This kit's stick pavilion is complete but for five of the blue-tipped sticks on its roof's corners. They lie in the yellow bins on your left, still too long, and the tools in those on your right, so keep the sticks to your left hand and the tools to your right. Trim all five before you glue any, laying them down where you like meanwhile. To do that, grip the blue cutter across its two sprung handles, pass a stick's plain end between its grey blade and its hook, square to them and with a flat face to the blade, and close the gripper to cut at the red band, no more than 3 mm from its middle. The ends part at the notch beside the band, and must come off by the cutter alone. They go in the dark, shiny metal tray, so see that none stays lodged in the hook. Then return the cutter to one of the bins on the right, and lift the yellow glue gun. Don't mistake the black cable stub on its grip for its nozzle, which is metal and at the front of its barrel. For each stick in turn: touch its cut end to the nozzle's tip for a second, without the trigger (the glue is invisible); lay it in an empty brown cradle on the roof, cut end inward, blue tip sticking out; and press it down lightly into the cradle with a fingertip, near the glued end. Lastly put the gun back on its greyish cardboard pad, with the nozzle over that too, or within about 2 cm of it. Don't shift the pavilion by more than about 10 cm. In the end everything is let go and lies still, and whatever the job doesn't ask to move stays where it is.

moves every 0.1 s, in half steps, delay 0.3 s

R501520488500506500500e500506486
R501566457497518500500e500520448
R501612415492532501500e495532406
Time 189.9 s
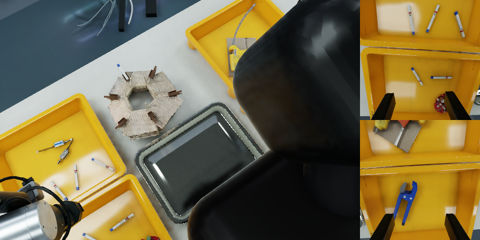C570 R590683359500600504586498550063e634637312 L433681255496600508578498562063e464637196

R501626388492538501500e490532383
R498608388493534500500e488520386
R496566419494520501500e491510423
R499526463497508500500e497502466
R501506491
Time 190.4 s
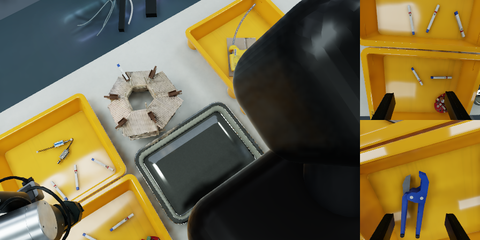C570 R589704344500600502596500528063e633642296 L433681255496600508578498562063e464637196

hold
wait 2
R501512496
R502524494
R503520492
R501518496
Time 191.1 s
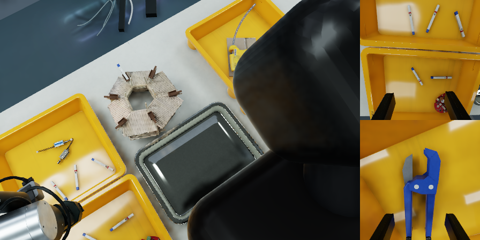C570 R589711336499600501598501522063e631643288 L433681255496600508578498562063e464637196

R501524498
R501526498e503498507
R500522500e503498507
R499518502
R499510502
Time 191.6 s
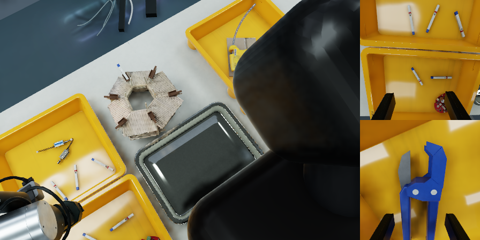C570 R589716335499600500598500522063e631644287 L433681255496600508578498562063e464637196

R497508500
R500510500
R500506500500498500480
R500502500500498500480
R499500502500500500489
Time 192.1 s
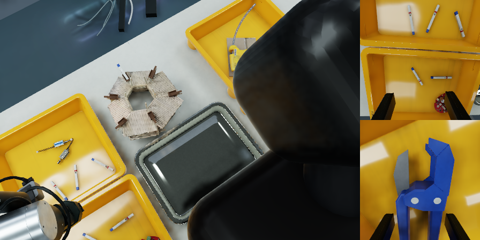C570 R589720336500600500598500522063e631644288 L433681255496600508578498562063e464637196

hold
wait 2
R500488500500500500507
R500476500
R500470500
R503470500
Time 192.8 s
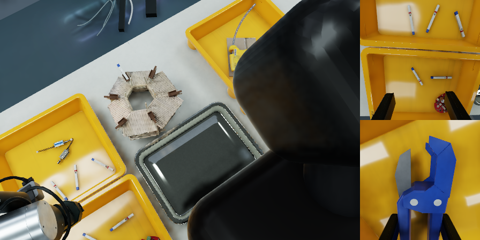C570 R589720336500600500597500522047e631644288 L433681255496600508578498562063e464637196

R503470500
R503482502
R503494502
hold
hold
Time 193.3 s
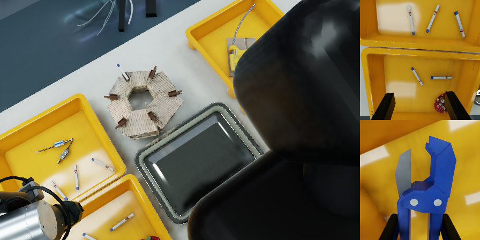C570 R589713336499600500597501522047e632643288 L433681255496600508578498562063e464637196

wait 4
R497496498499502502500e502498504
R488488499495510504500e506496516
R477478501491518506500e509494533
R467466506489522509500e510492549
R463458503484524508500e511488557
R467452501484526506500e511484561
